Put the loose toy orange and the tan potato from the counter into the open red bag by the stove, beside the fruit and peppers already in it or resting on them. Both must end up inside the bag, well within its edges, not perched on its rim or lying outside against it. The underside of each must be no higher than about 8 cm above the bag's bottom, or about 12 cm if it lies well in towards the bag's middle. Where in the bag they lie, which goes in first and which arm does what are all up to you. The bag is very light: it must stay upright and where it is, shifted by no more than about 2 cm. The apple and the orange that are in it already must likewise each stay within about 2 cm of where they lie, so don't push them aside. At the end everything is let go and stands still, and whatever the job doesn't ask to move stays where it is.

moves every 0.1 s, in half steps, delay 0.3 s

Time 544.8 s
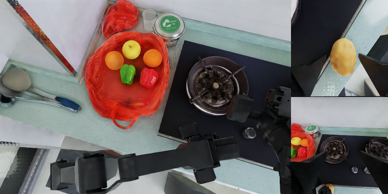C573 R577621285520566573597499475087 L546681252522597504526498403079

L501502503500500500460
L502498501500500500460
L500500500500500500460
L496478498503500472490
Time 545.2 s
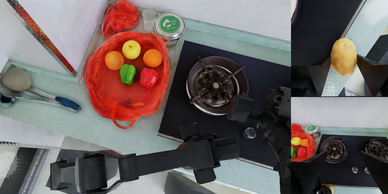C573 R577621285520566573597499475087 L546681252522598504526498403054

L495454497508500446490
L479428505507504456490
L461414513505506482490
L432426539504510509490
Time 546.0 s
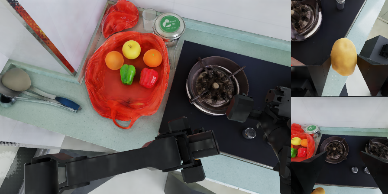C573 R577621285520566573597499475087 L536664257542591507521498402054

L394500589496528516490
L397500588498530508490
L397498588499530502490
L397500588500530500490
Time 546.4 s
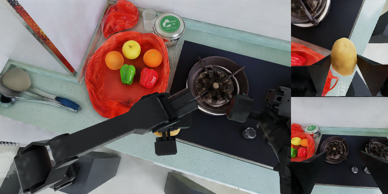C573 R577621285520566573597499475087 L515661274524597499504498400054

L397500588500528500490
L397500588500526500490
L397500588498526499490
L400508587499522497490
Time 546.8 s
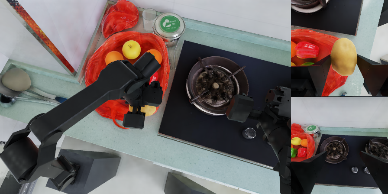C573 R577621285520566573597499475087 L495661293522597494484497401054

L402516586499520497490
L424542566501514498490
L446562546500508500490
L474570524
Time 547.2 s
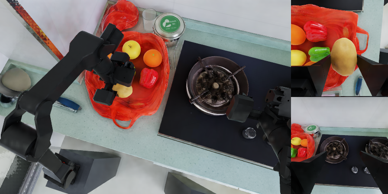C573 R577621285520566573597499475087 L474662311522597489468497405054

L487566511
L497550501
L498538499
L502518501
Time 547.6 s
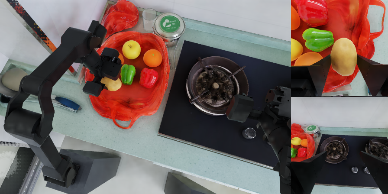C573 R577621285520566573597499475087 L465673319522597488463497407054

L501508498
hold
hold
hold
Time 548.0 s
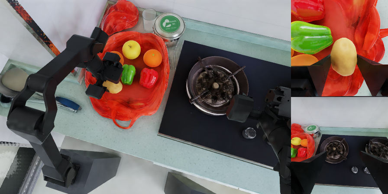C573 R577621285520566573597499475086 L465680319522597488463497407054

hold
L498500499500500500533
L497500501500500500533
L500500500500500500530
L502500501500500500510
hold
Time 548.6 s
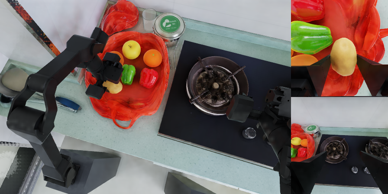C573 R577621285520566573597499475086 L465680319522597488463497407066

hold
hold
hold
hold
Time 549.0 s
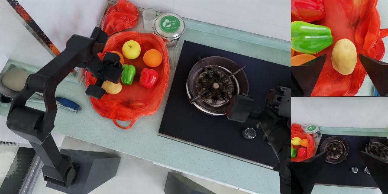C573 R577621285520566573597499475086 L465680319522597488463497407086

L493470501
L486438506
L474402502
L467384498
L466398487
L469422477
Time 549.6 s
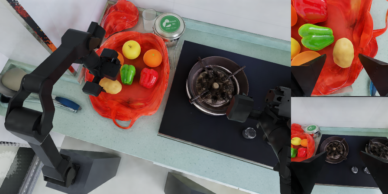C573 R577621285520566573597499475086 L463672320522597488463497407086

L482460486
L494486494
hold
hold
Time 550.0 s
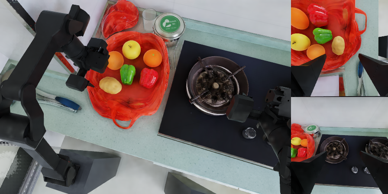C573 R577621285520566573597499475086 L457654317522597488463497407086

hold
hold
hold
hold
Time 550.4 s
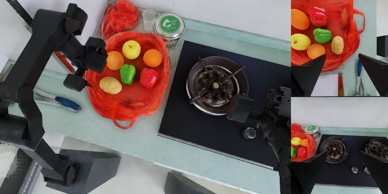C573 R577621285520566573597499475086 L457653317522597488463497407086

hold
hold
hold
hold
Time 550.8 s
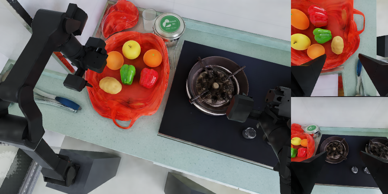C573 R577621285520566573597499475086 L457653317522597488463497407086

hold
hold
hold
hold
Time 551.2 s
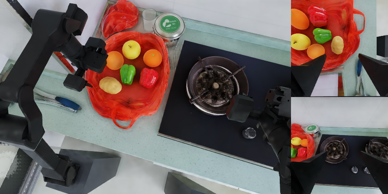C573 R577621285520566573597499475086 L457653317522597488463497407086

done
